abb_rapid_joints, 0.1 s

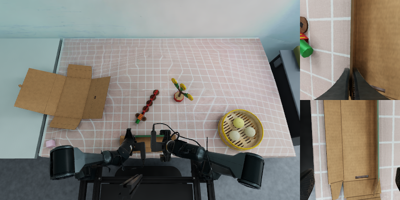R joints 67 74 -32 -8 34 -17, 110 -79 67, 19 26 -95, 98 -1 19, 99. L joints -78 89 -27 67 32 -45, 156 77 21, 50 -16 -85, -86 -1 -51, 2. Camera 6 -21 1016, 35 0 -94, 0 -100 0
T_ROB_R: MoveAbsJ [66.9,73.7,-31.8,-8.0,34.0,-17.2], vmax, fine, tool0;
T_ROB_R: g_MoveTo 99.2;
T_ROB_L: MoveAbsJ [-77.9,89.0,-26.7,66.7,31.9,-45.2], vmax, fine, tool0;
T_ROB_L: g_MoveTo 2.4;

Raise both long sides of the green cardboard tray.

T_ROB_R: MoveAbsJ [66.8,73.9,-31.3,-8.1,33.5,-17.5], vmax, fine, tool0;
T_ROB_L: MoveAbsJ [-77.9,89.1,-26.7,66.8,31.9,-45.4], vmax, fine, tool0;
T_ROB_L: g_MoveTo 0.0;
